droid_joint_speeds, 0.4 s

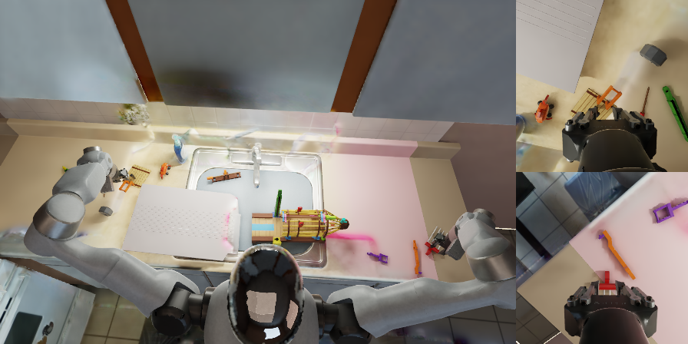R joints -85 -43 -9 90 -26 39 -2, 301 -666 76, 9 -9 -99, 64 77 -1, 31. L joints 99 37 -19 -78 39 -38 4, 514 622 97, 32 11 -94, -34 94 0, 31. Camera -95 11 1228, 52 3 -85, 6 -100 1

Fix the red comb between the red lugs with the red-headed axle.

[-0.13, -0.11, -0.05, 0.00, 0.04, -0.06, 0.16, 0.70, 0.27, 0.01, 0.11, 0.38, 0.21, 0.11, -0.55, 0.70]
